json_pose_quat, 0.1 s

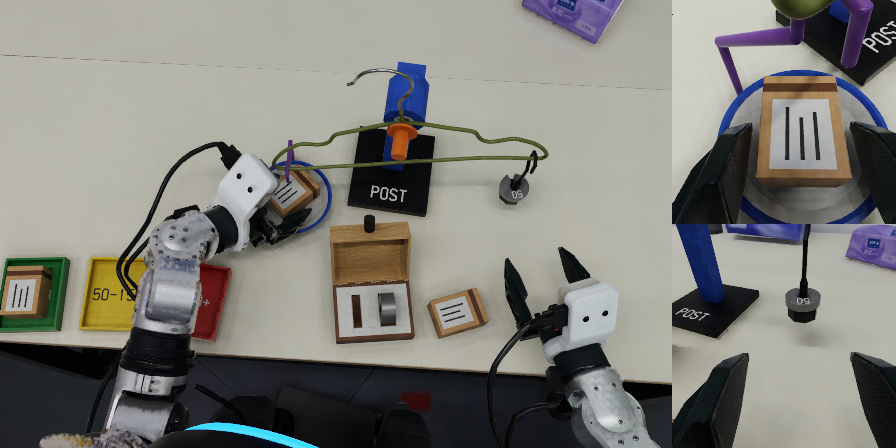R 332 -171 69, 86 45 -21, 46 -89 -1, 59. L 350 129 27, 72 -47 -51, -54 -84 1, 57. Camera 82 -9 712, 34 10 -94, 27 -96 0
{"right": {"position": [0.332, -0.171, 0.069], "rotation": [0.152, -0.757, -0.185, -0.608], "gripper": 0.059}, "left": {"position": [0.350, 0.129, 0.027], "rotation": [0.143, 0.835, -0.242, 0.474], "gripper": 0.057}}

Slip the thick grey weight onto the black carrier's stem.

{"right": {"position": [0.332, -0.170, 0.069], "rotation": [0.153, -0.756, -0.185, -0.609]}, "left": {"position": [0.349, 0.136, 0.047], "rotation": [0.144, 0.834, -0.242, 0.474], "gripper": 0.058}}
